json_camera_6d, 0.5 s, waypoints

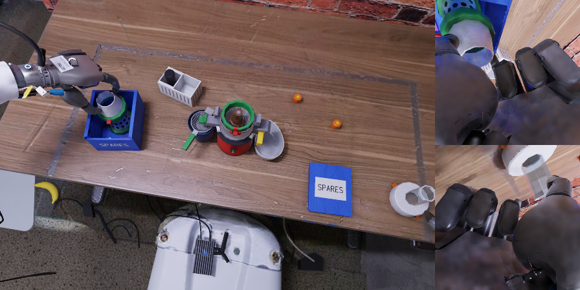R 535 159 717, -36 -40 84, -88 44 -17, 52, tips -56 -132 233, -54 -194 234, -20 -138 138, 3 -141 131, 16 -149 122. L -296 -114 770, -1 35 94, 48 -82 31, 49, tips -74 143 214, -75 205 215, -36 150 119, -14 155 117, 2 161 108. Camera 810, 0 -36 -93
{"right": {"position": [0.535, 0.159, 0.717], "rotation": [0.302, 0.803, 0.514, -0.881, 0.442, -0.172], "gripper": 0.052, "thumb": [-0.056, -0.132, 0.233], "index": [-0.054, -0.194, 0.234], "middle": [-0.020, -0.138, 0.138], "ring": [0.003, -0.141, 0.131], "little": [0.016, -0.149, 0.122]}, "left": {"position": [-0.296, -0.114, 0.770], "rotation": [-0.876, -0.455, 0.159, 0.482, -0.819, 0.310], "gripper": 0.049, "thumb": [-0.074, 0.143, 0.214], "index": [-0.075, 0.205, 0.215], "middle": [-0.036, 0.150, 0.119], "ring": [-0.014, 0.155, 0.117], "little": [0.002, 0.161, 0.108]}}

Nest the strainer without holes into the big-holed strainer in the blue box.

{"right": {"position": [0.536, 0.159, 0.717], "rotation": [0.302, 0.804, 0.512, -0.881, 0.441, -0.172], "gripper": 0.056, "thumb": [-0.056, -0.132, 0.233], "index": [-0.054, -0.194, 0.234], "middle": [-0.020, -0.138, 0.138], "ring": [0.003, -0.141, 0.131], "little": [0.016, -0.149, 0.122]}, "left": {"position": [-0.296, -0.098, 0.808], "rotation": [-0.877, -0.451, 0.163, 0.480, -0.819, 0.315], "gripper": 0.001, "thumb": [-0.074, 0.143, 0.214], "index": [-0.075, 0.205, 0.215], "middle": [-0.036, 0.150, 0.119], "ring": [-0.014, 0.155, 0.117], "little": [0.002, 0.161, 0.108]}}
